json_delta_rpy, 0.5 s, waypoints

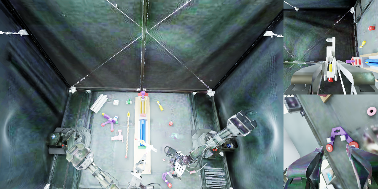R -184 -202 105, -35 47 -81, 70 -44 -56, 40. L -123 -18 289, 87 -49 -1, 0 1 -100, 21. Camera -208 17 1216, 45 -1 -89, 2 -100 2

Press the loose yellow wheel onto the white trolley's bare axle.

{"right": {"position": {"x": 29.5, "y": -80.5, "z": -44.7}, "rotation": {"roll": -25.8, "pitch": -17.6, "yaw": 10.4}, "grip": 0.67}, "left": {"position": {"x": 0.0, "y": -0.1, "z": -0.2}, "rotation": {"roll": 0.0, "pitch": 0.0, "yaw": 0.1}, "grip": 0.00}}
